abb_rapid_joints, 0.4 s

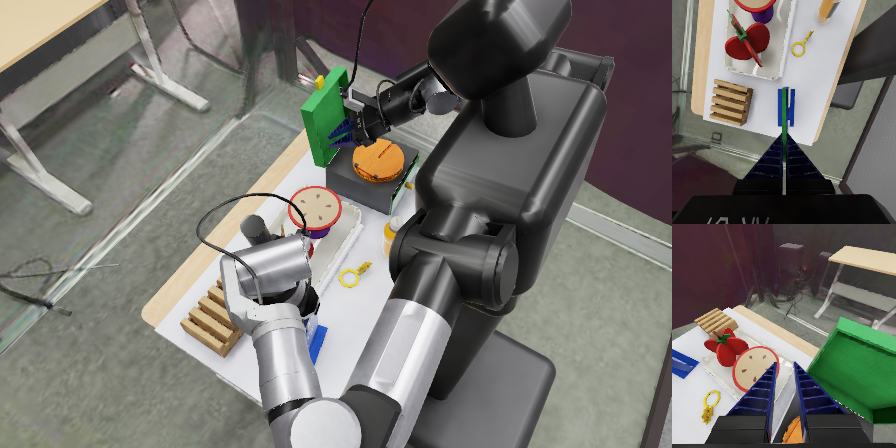R joints -3 -35 9 -135 -39 59 -94, 401 -130 260, 69 49 -53, 59 -81 3, 26. L joints 14 87 17 -139 91 76 122, 227 286 273, 7 -25 -96, -96 -26 0, 6. Camera -57 585 1182, 29 -47 -84, -85 -53 0
T_ROB_R: MoveAbsJ [-2.6,-35.3,9.0,-134.5,-38.6,59.2,-94.1], vmax, fine, tool0;
T_ROB_R: g_MoveTo 25.9;
T_ROB_L: MoveAbsJ [14.2,86.7,17.0,-138.5,90.8,76.0,122.2], vmax, fine, tool0;
T_ROB_L: g_MoveTo 6.0;

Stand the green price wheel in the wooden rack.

T_ROB_R: MoveAbsJ [-2.2,-37.2,14.2,-131.6,-43.6,55.8,-100.9], vmax, fine, tool0;
T_ROB_R: g_MoveTo 26.4;
T_ROB_L: MoveAbsJ [8.7,87.0,10.7,-134.5,88.1,74.3,115.0], vmax, fine, tool0;
T_ROB_L: g_MoveTo 0.0;
